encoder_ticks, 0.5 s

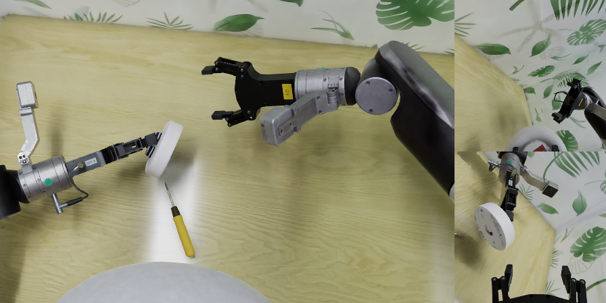R joints 77 38 -98 -70 30 -39 34, 476 15 193, 1 93 -36, 69 26 68, 69. L joints 4 31 7 -89 -80 49 -34, 406 127 122, 47 -88 -8, -21 -21 95, 47. Camera 115 -36 1105, 28 3 -96, 10 -100 0
2919,2476,934,1251,2389,1602,2433,69,2096,2404,2124,1031,1133,2609,1660,47

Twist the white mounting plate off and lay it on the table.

2919,2476,934,1251,2389,1602,2433,69,2074,2318,2106,1075,857,2642,1839,3
